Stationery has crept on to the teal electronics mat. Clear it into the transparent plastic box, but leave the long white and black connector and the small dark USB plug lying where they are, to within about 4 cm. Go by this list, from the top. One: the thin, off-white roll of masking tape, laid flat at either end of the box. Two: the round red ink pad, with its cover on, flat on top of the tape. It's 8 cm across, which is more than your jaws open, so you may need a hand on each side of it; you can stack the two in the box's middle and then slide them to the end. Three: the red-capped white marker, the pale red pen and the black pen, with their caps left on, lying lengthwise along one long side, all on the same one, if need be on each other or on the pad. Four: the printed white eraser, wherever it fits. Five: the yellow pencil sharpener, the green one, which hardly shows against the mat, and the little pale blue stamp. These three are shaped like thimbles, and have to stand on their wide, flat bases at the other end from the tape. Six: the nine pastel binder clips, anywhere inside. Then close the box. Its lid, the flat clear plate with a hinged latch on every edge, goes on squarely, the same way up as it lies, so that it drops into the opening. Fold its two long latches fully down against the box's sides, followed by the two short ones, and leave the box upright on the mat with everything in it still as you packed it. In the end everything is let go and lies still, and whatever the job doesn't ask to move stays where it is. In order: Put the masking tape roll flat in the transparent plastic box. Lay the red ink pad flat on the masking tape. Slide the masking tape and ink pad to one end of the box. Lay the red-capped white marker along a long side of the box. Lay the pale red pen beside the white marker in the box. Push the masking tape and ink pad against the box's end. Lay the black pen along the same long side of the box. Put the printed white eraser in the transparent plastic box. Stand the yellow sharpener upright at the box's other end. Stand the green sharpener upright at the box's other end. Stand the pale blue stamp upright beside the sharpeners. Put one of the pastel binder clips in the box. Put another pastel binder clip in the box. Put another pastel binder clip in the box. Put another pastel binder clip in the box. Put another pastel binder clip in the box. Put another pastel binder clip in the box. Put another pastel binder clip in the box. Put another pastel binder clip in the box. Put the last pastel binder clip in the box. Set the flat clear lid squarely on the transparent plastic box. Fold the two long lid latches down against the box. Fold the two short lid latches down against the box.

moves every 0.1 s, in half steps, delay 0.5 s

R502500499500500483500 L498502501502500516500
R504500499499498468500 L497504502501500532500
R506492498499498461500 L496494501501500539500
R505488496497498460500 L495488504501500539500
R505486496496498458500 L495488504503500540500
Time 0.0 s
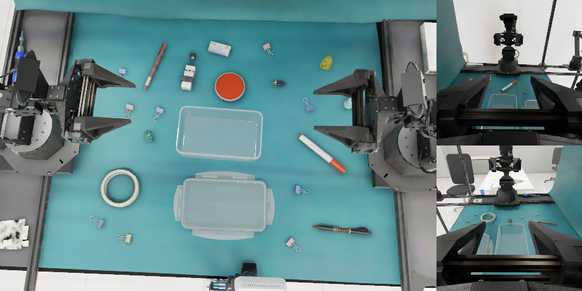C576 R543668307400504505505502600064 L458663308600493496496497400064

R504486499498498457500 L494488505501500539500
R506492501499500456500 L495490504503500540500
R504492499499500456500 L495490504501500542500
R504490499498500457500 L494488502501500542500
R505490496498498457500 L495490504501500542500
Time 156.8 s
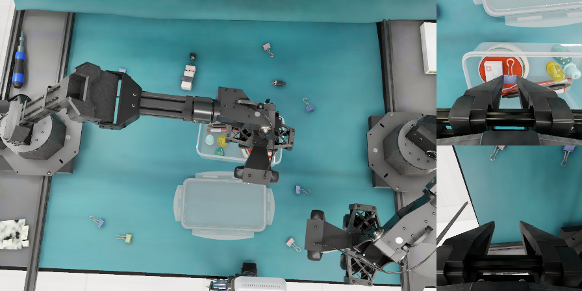C576 R569714246501600501514499599037 L522727306501600501401501512018

L498506501
L498504501
hold
L500472500
L500442500
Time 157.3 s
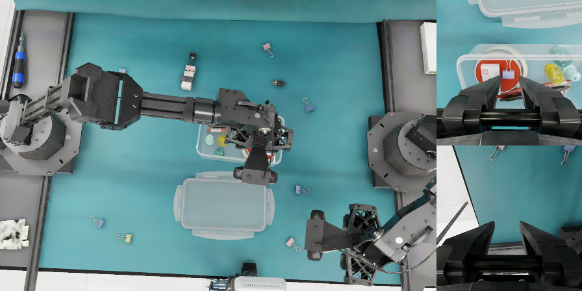C576 R569714246500600501514499599037 L521730306499600501401499512027

L484424512
L470416523
L471424522
L461450534
L443472545
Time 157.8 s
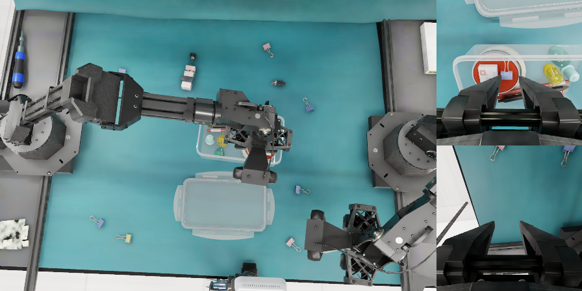C576 R569714246500600501514499599037 L520728306497600501401497512027

L434478552
L454480539
L454482539
L445486541
L436486548499500496500
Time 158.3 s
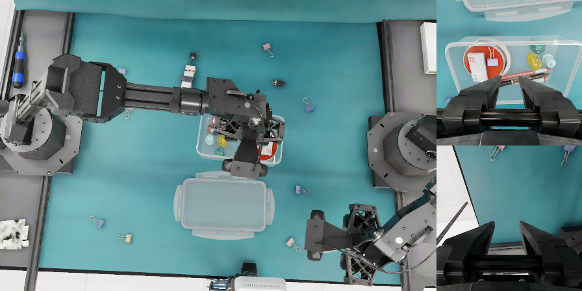C576 R569714246500600501514499599037 L511720310496600501401496513027

L454486539
L452490536
L443490540
L434490549
L453490537
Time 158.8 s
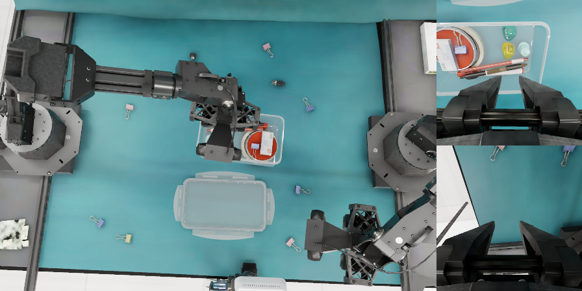C576 R569714246500600501514499599037 L498720318497600501401497514027

L452494536500500497505
L443496537499502498505
L432496546
L450496537
R494502512 L452498536
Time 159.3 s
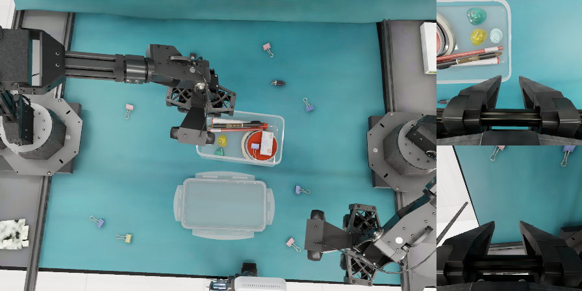C576 R569714246500600501514499599037 L486719326498600501401498513027

R485506524 L443500537
R480508533 L430500547
R486504525 L449500535
R482506536 L450500533
R474510549 L440504537
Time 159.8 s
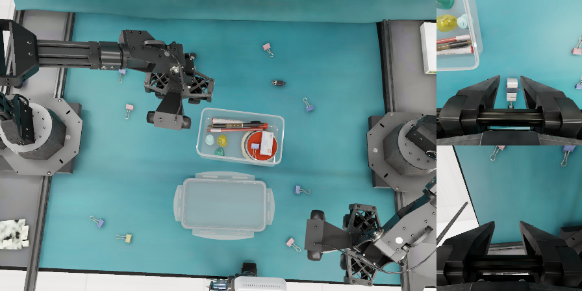C576 R568714247500600501514499599037 L474719333498600500401498515031

R465512561 L429504545
R475508544 L449504535
R477510542 L450502533
R474512549 L440506537500500500500
R467514562 L428506544
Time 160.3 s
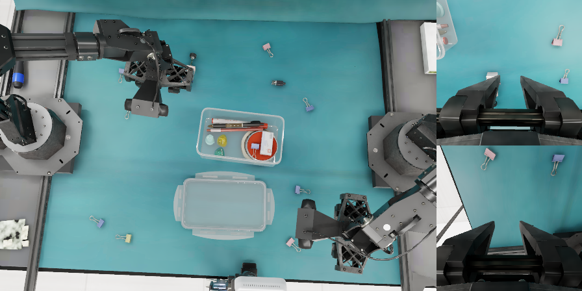C576 R563716256501600501514499599037 L460720341498600500401498516031

R476510545 L445506533
R478514541 L448506531500498500506
R480516540 L447508532498500501506
R478518544 L444508535
R481516539 L450508530
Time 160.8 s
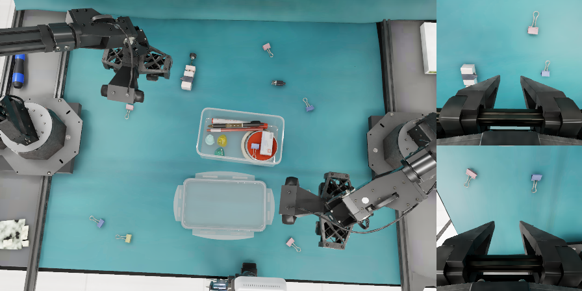C576 R556718266500600500514500599037 L449720348499600500401499516031

R486514528 L463506520
R492518516 L475514514
R497520510 L482522509
R499518506 L486524508
R501518504 L488524507
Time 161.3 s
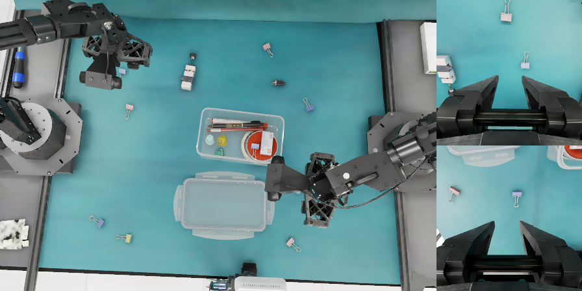C576 R551720275500600500515500599037 L438720355499600500401499516036

R501518504 L488524504
R502518506 L487526502
R501516504 L486526505
R501512504 L490522503
R501508502 L491516502
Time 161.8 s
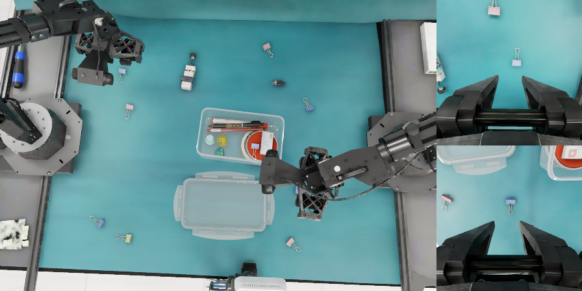C576 R549724277500600500515500599037 L435722357500600501401500516036

R503504500 L493514498
R503504500 L493512498
R503504500 L493512498
R503504500 L493512498
L494508499
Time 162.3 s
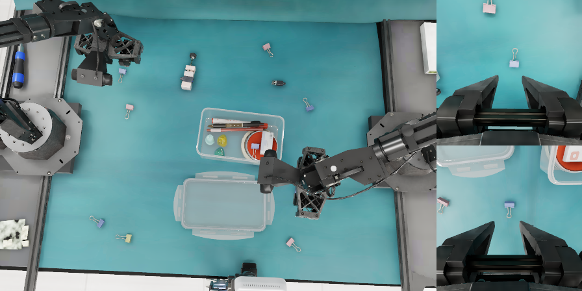C576 R549726278500600500515500599037 L434725358500600501401500516036

L496506501
hold
hold
hold
hold
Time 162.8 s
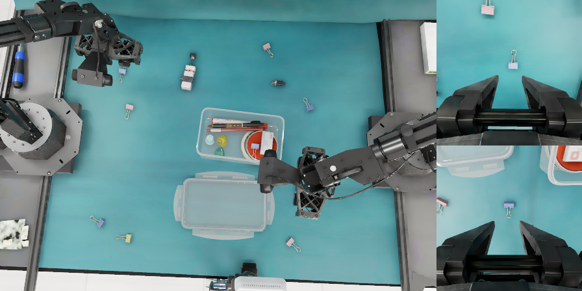C576 R549726278500600500515500599037 L433726358499600500401499515036

R495520504499502498500
R490538507
R492556506
R495566504
R498560501
R500548500
R499528498
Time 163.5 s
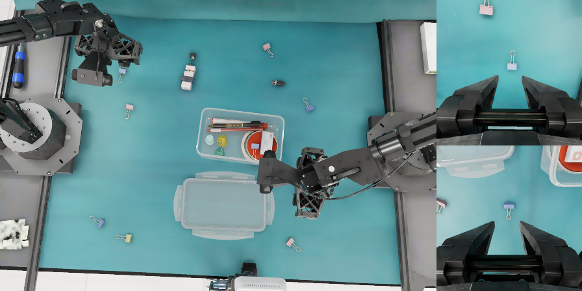C576 R548730279501600500515500599037 L433727358499600499401499515036

R500512500
hold
hold
hold
hold
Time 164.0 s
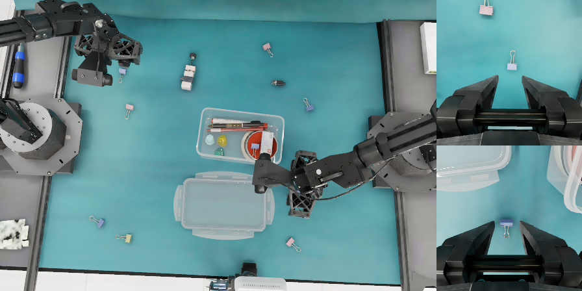C576 R548741279501600500516500599037 L433727358499600499401499515036

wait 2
R500498500500502500464
R500498500500502500464
R502500499500502500478
R500500497500500500484
R499498498500500500484
R499498498500502500484
